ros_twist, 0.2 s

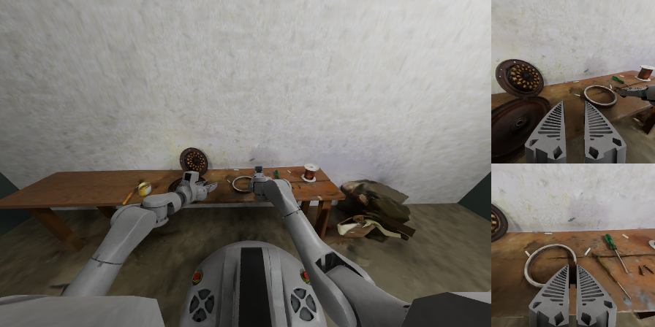R 538 -40 59, 80 0 -60, 0 -100 0, 15. L 464 212 125, 88 -26 -41, -29 -96 -1, 49. Base. Camera -126 22 594, 86 0 -50, 0 -100 -1

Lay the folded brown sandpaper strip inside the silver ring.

right_twist: {linear: {x: 0.120, y: 0.210, z: -0.008}, angular: {x: 0.04, y: -0.03, z: 0.19}}
right_gripper: {position: 0.011}
left_twist: {linear: {x: 0.000, y: 0.000, z: 0.000}, angular: {x: 0.00, y: 0.00, z: 0.00}}
left_gripper: {position: 0.050}
cmd_vel: {linear: {x: 0.000, y: 0.000}, angular: {z: 0.00}}
